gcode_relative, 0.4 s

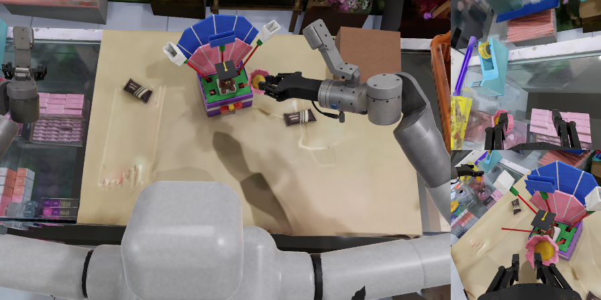R 404 -121 275, 39 77 -50, 72 -59 -36, 21. L 519 506 124, 69 40 -61, 17 -90 -41, 63. Camera 2 -45 1040, 31 1 -95, 2 -100 -1

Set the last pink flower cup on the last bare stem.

T1 G91 G1 X0.0 Y0.0 Z0.0 A0.0 B0.0 C0.0 S21.4
T2 G91 G1 X-30.3 Y72.7 Z6.8 A10.3 B4.5 C9.5 S63.4
